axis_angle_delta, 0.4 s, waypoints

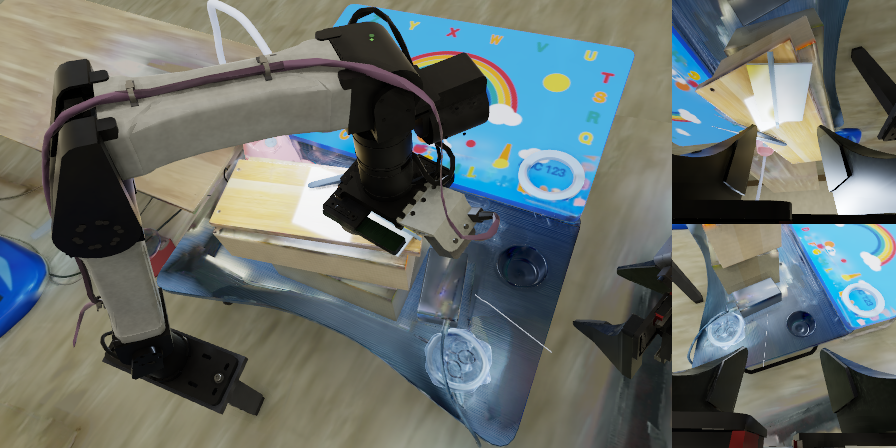R 248 -251 155, 38 88 -30, 92 -39 0, 86. L 255 46 225, -1 3 -100, -96 29 2, 71. Camera -34 -135 761, 40 34 -85, 37 -91 -19

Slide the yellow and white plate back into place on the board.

right rotation: -0.16 -0.98 -0.15 0.1; gripper: 8.7
left position: 0.2 -0.3 0.0; rotation: -0.94 -0.32 -0.13 1.1; gripper: 7.1
